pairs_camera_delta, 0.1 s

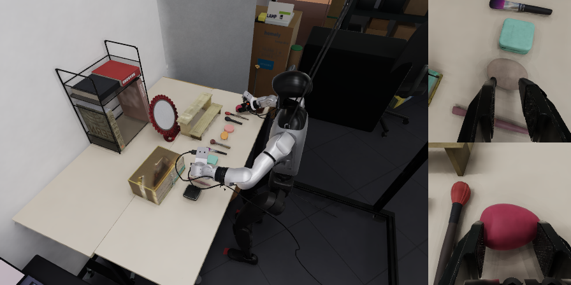R 150 -206 1549, -80 14 58, 37 -65 66, 41. L -46 112 1166, 11 0 99, 99 9 -11, 23. Camera 974, 0 -70 -71

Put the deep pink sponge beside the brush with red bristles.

R: position x=+6 y=-1 z=+6 rotation rx=+0.2 ry=+0.9 rz=+0.2 grip=-5 | L: position x=+0 y=+0 z=+0 grip=+1
